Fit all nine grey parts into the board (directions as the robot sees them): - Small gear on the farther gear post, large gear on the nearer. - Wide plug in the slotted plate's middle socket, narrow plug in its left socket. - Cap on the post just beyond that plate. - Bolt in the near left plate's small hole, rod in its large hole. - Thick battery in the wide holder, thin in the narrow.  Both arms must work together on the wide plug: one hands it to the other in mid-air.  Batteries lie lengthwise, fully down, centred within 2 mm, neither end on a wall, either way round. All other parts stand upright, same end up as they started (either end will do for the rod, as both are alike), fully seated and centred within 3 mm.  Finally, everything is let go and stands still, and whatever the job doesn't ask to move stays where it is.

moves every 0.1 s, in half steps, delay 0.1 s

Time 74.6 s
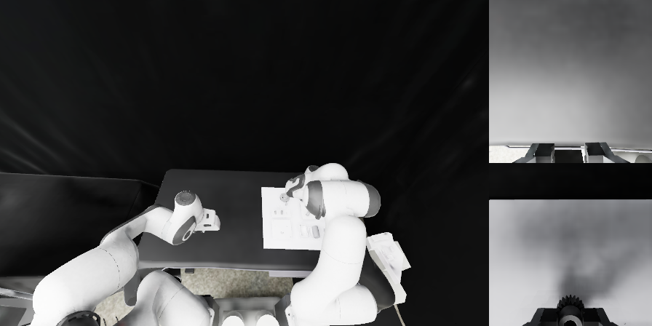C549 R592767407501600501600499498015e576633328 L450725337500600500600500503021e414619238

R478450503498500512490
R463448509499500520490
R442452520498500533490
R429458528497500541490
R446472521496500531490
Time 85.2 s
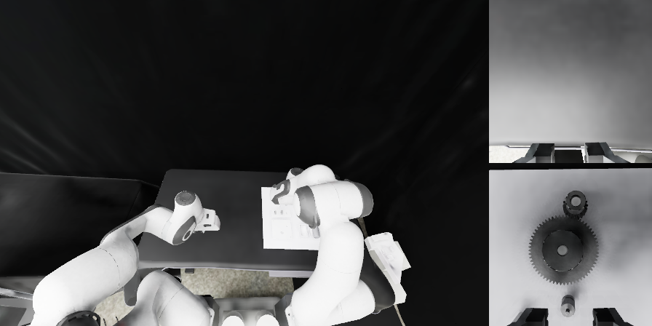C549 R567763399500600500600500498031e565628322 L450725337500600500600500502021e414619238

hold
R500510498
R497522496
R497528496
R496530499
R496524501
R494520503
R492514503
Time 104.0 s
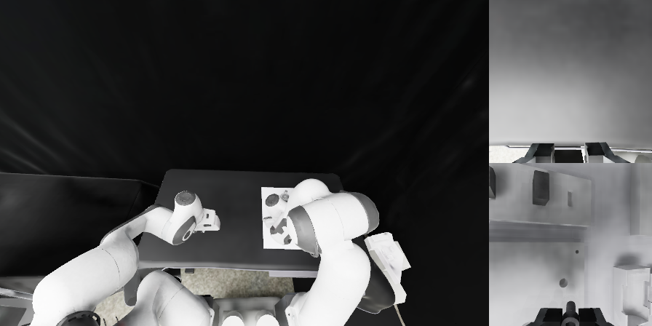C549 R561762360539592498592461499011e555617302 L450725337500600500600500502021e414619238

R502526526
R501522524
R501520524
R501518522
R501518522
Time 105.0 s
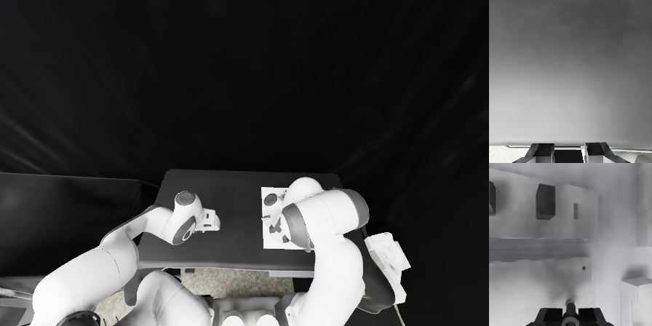C549 R561764364541591499591459498011e552619306 L450725337500600500600500502021e414619238

R504506499
R501504496
R501500496
R501498496
R501498496
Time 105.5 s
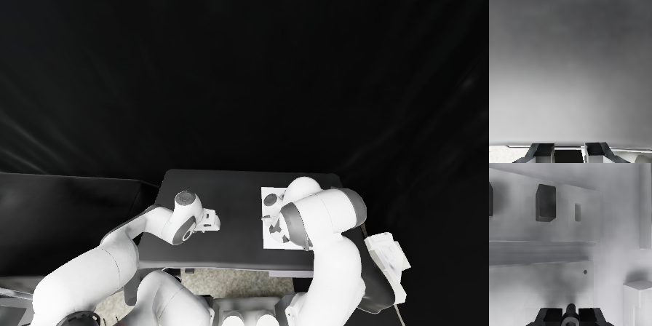C549 R561765364541591500591459498011e552620307 L450725337500600500600500502021e414619238

R495502495
R491504493
R485506492
R481506493
R479508491
R477510491
R479512491499500510490
R479514491499500522490
R481516491499500534490
R483516490500498544490
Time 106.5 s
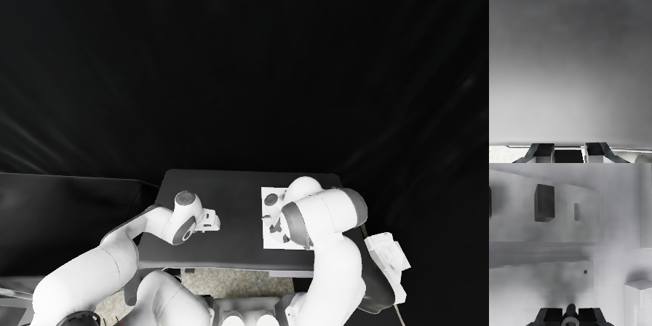C549 R561765364538592499592462497011e554620308 L450725337500600500600500502021e414619238

R485518490501498548490
R486518490503498548490
R489520491502498546490
R493520491502496544490
R493518493500496530490
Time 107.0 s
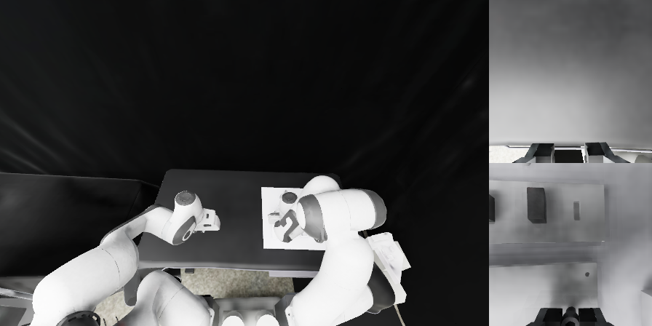C549 R562766364511599500599489496011e564619309 L450725337500600500600500502021e414619238

R497518492498496516490
R497518492497496506490
R499518492
R499512494
R499508494
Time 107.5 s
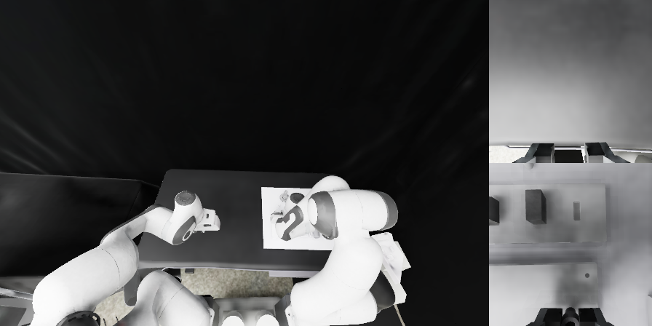C549 R563766364502600501600498496011e571619310 L450725337500600500600500502021e414619238

R499508494
R499508494
R499508494
R499508494
R499508494
R499508494
R499508494
R499508494
R500502498498498502525
R500496500500500500525
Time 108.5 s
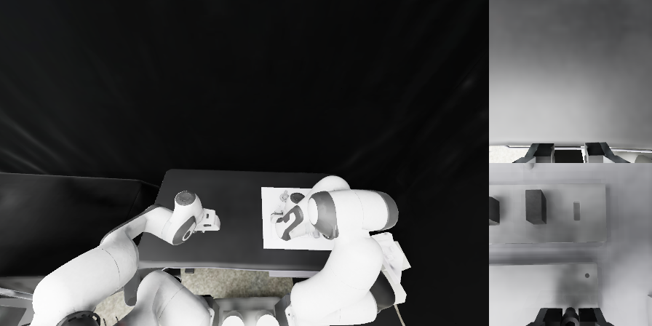C549 R563766364502600501600498497012e571619310 L450725337500600500600500502021e414619238

R500484500500500500523
R500470502
R500456502
R500444502
R517432508
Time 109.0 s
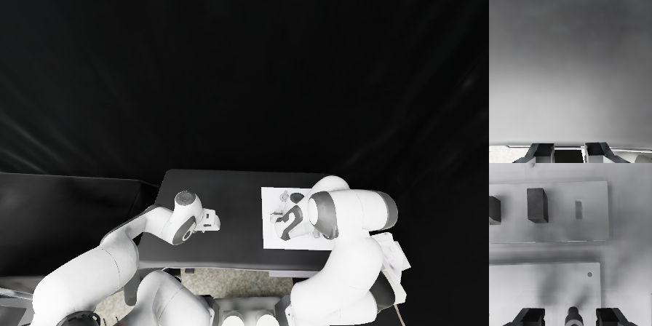C549 R562766364501600501600499495035e571618309 L450725337500600500600500502021e414619238

R536426513
R571430529
R598438541
R618448554498496500500
R627458561
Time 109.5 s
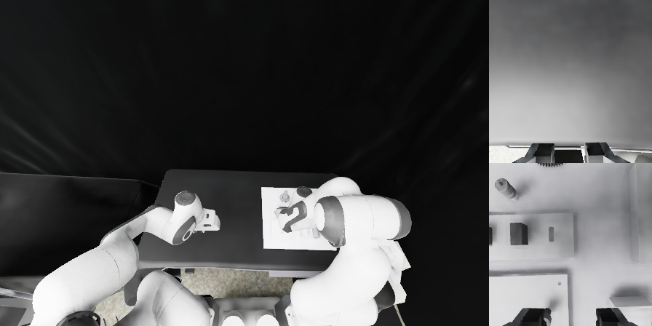C549 R571758369502600501600498495035e574615303 L450725337500600500600500502021e414619238

R623472562498494502500
R613486559499494504500
R579512546499496504500
R549532534497496505500
R521540521
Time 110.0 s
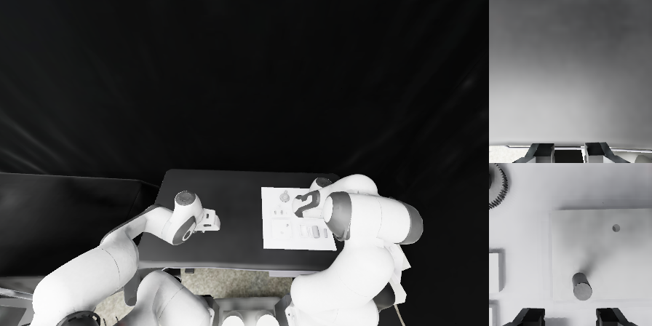C549 R593755378502600501600498496035e580617305 L450725337500600500600500502021e414619238

R506538515
R504526514
R506514513
R506506511
R508502511
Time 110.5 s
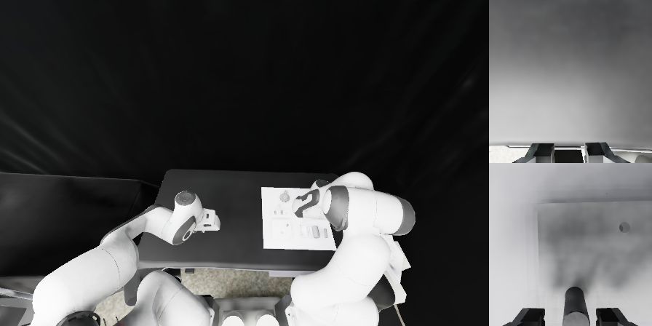C549 R594763379500600498600500496035e583621312 L450725337500600500600500502021e414619238

R508498511
R508494511
R508492511
R508490511
R508490511
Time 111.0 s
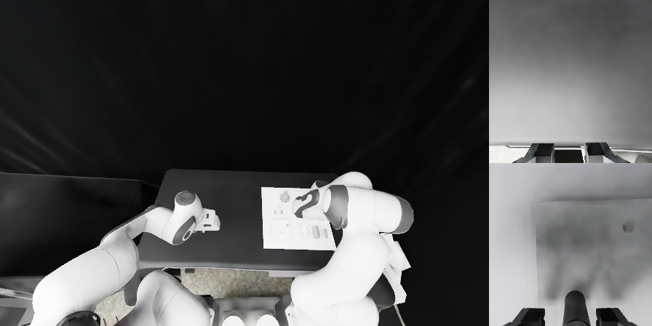C549 R594764379500600499600500496035e584622313 L450725337500600500600500502021e414619238

R505490507
R501492506
R496494503
R494496499
R496496499
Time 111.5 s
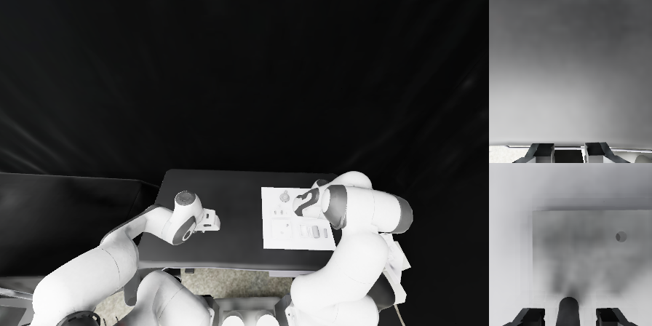C549 R595763381500600500600500498035e583622313 L450725337500600500600500502021e414619238

R499496496
R501496496
R501496496
R501496496
R499496496
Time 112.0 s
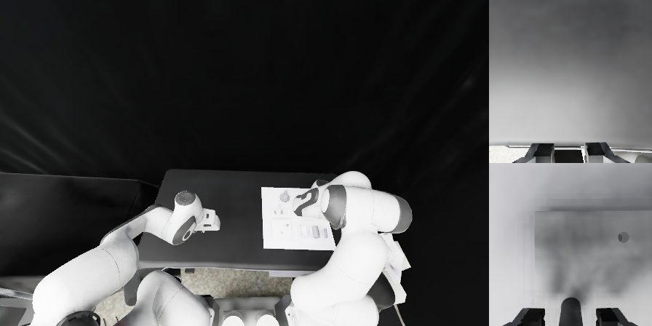C549 R595763381500600500600500498035e583622313 L450725337500600500600500502021e414619238

R499496496
R499496496
R499496496
R499498496
R499498496
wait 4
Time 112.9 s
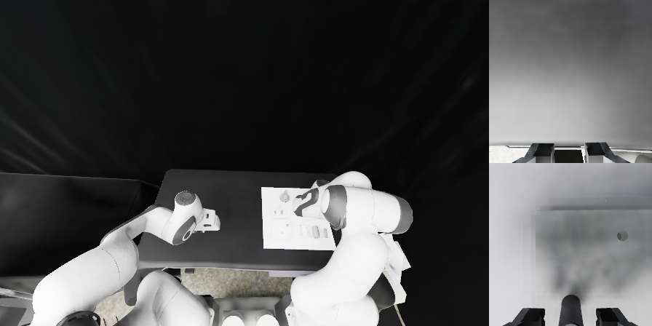C549 R594763381500600500600500498035e583622313 L450725337500600500600500502021e414619238

hold
R500500500500500500465
R500500500500500500465
R500500500500500500482
R500500500500500500486
R500500500500500500486
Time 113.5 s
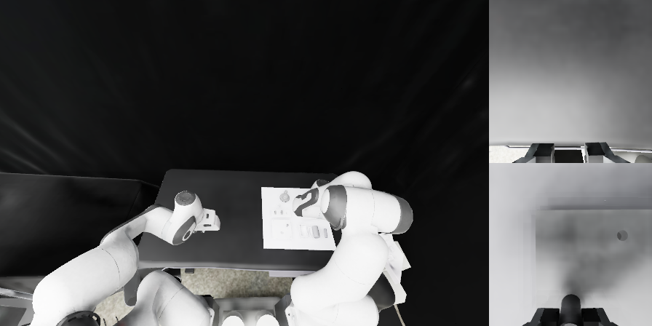C549 R594763381500600500600500498015e582621312 L450725337500600500600500502021e414619238

R500500500500500500486
R500488500
R500478500
R500464500
R500456500
R484452488499500496490
R467450478501500494490
R442464461500500488490
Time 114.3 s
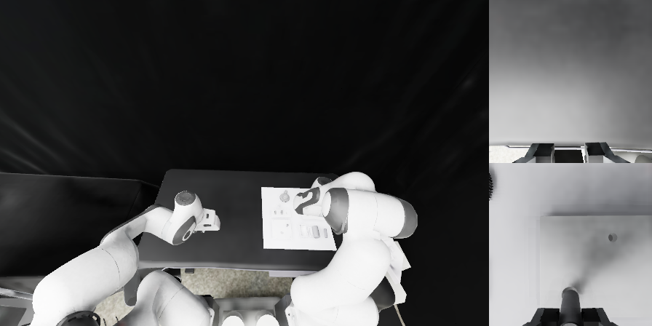C549 R594757380501600500600499498015e581618308 L450725337500600500600500502021e414619238

R424476448500500484490
R417486443500500482490
R417492441500502482490
R422494444501502480490
R424494446503502479490
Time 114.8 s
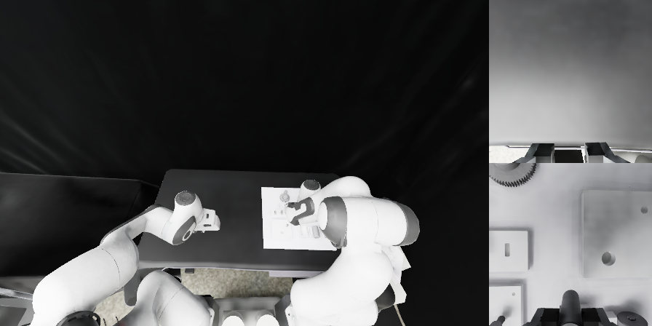C549 R580754371510600498600490498015e575614300 L450725337500600500600500502021e414619238

R446494461502500486490
R446494461502500486490
R446492459502500484490
R435494452502502482490
R449494465502502486490
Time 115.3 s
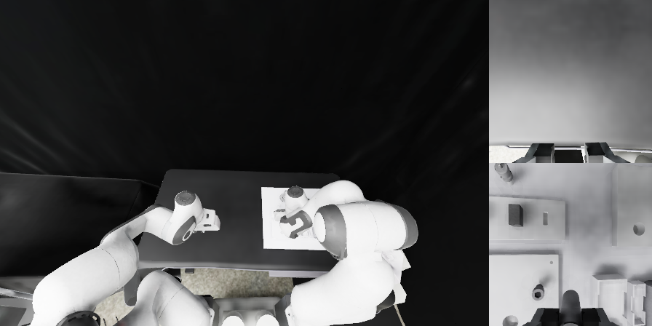C549 R568754363519598498598481498015e571612296 L450725337500600500600500502021e414619238

R443496463502500486490
R443496465504500483490
R454498472504500485490
R458502475504500487490
R463506479503500490490
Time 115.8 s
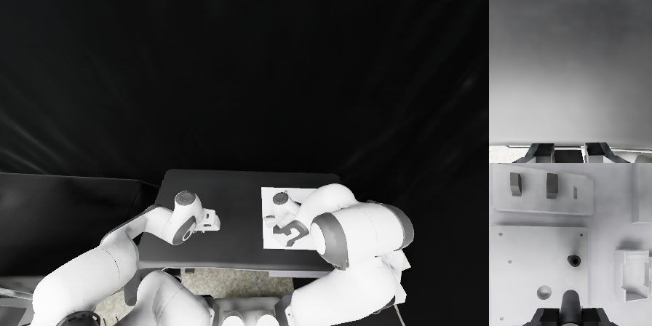C549 R558754355526596498596474498015e567611293 L450725337500600500600500502021e414619238

R470516484503500490490
R474522487503500492490
R481522495503500494490
R486528502
R491532509
